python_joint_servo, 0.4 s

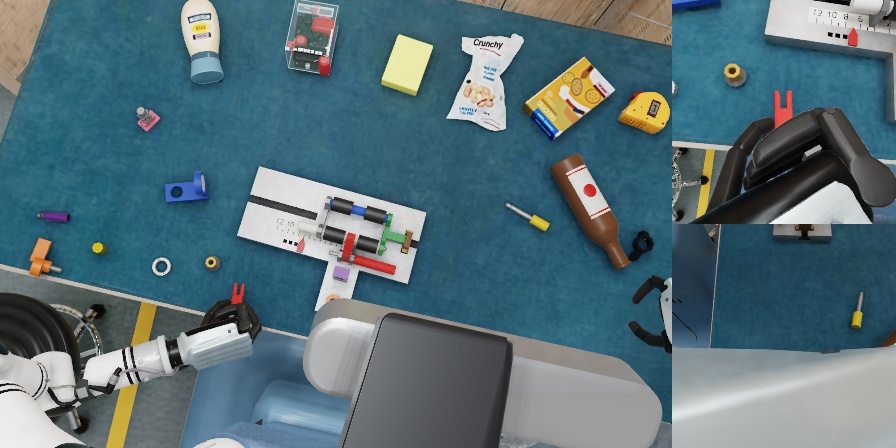R joints 19 -37 3 -105 -81 50 23, 334 -421 191, 4 58 -82, 100 -6 0, 25, tips -31 81 134, -35 121 133, -30 80 72, -46 83 67, -64 89 60. L joints -20 -93 16 -70 125 77 83, 233 183 43, 61 0 -79, 6 -100 4, 16, tips 33 84 132, 38 117 130, 32 81 71, 49 85 65, 65 90 57. Camera 194 1 1125, 19 4 -98, 20 -98 0
right.servo_j([0.326, -0.642, 0.058, -1.831, -1.408, 0.877, 0.395])
right.gripper.move(0.025)
right.move_thumb(-0.031, 0.081, 0.134)
right.move_index(-0.035, 0.121, 0.133)
right.move_middle(-0.030, 0.080, 0.072)
right.move_ring(-0.046, 0.083, 0.067)
right.move_little(-0.064, 0.089, 0.060)
left.servo_j([-0.349, -1.616, 0.273, -1.230, 2.180, 1.351, 1.441])
left.gripper.move(0.016)
left.move_thumb(0.033, 0.084, 0.132)
left.move_index(0.038, 0.117, 0.130)
left.move_middle(0.032, 0.081, 0.071)
left.move_ring(0.049, 0.085, 0.065)
left.move_little(0.065, 0.090, 0.057)

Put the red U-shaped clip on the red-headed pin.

right.gripper.move(0.030)
right.move_thumb(-0.031, 0.082, 0.134)
left.servo_j([-0.371, -1.501, 0.192, -1.684, 1.909, 1.269, 1.286])
left.gripper.move(0.000)
left.move_thumb(0.033, 0.083, 0.132)
